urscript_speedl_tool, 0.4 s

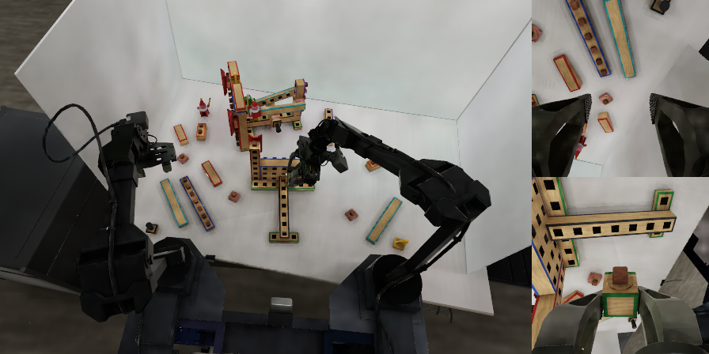R 78 798 455, -42 90 -15, 1 -17 -99, 31. L -296 740 443, -5 98 17, -97 -1 -23, 54. Camera 996, 1 87 50, 100 -1 0

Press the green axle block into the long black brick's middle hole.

speedl(in_tool([0.031, -0.004, 0.095, -0.01, -0.03, 0.04]), a=5) # right
rq_move(255) # right
speedl(in_tool([-0.002, -0.001, -0.001, 0.00, 0.00, 0.00]), a=5) # left
rq_move(50) # left
